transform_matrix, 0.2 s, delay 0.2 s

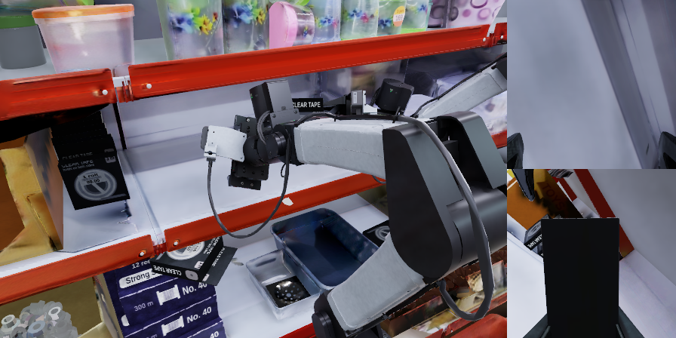R 418 95 483, 31 93 18, 52 -33 79, 32. L 364 330 449, 88 13 -45, 47 -36 81, 89. Camera -257 573 758, 81 -37 -45, -43 -90 -4
right matrix: -0.794 0.520 0.315 0.418 0.154 -0.329 0.932 0.095 0.588 0.788 0.181 0.483; gripper: 0.032
left matrix: 0.054 0.466 0.883 0.364 0.925 -0.357 0.131 0.330 0.376 0.810 -0.450 0.449; gripper: 0.089

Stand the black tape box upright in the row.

right matrix: -0.910 0.410 -0.053 0.419 -0.096 -0.084 0.992 0.158 0.402 0.908 0.116 0.443; gripper: 0.021
left matrix: 0.305 0.362 0.881 0.352 0.952 -0.092 -0.292 0.254 -0.025 0.928 -0.372 0.474; gripper: 0.090
